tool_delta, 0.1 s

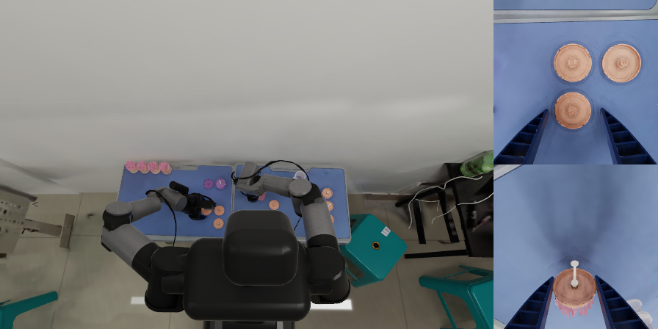R 57 1313 340, 18 98 3, 41 -10 90, 50. L -221 1332 266, 37 93 0, 1 0 -100, 65. Camera 1364, -1 93 36, 100 1 0

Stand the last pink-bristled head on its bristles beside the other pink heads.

R499503475500501500458 L505497482501500500501
